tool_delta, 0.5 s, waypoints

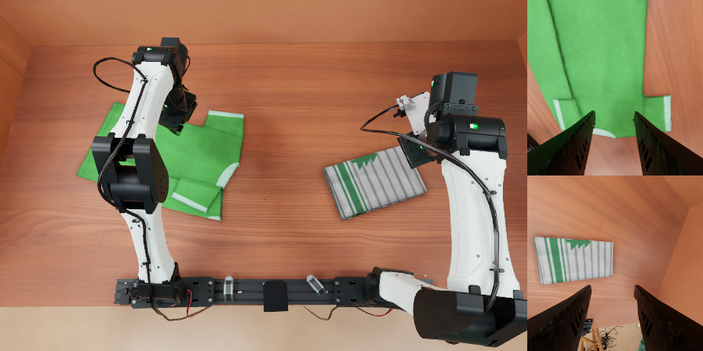R 333 650 287, 28 90 34, 88 -38 29, 58. L -233 785 407, -11 99 -6, 40 10 91, 46. Camera 890, -1 95 32, 100 1 0

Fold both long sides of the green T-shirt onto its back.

R500500500500500500501 L498526520494492493501
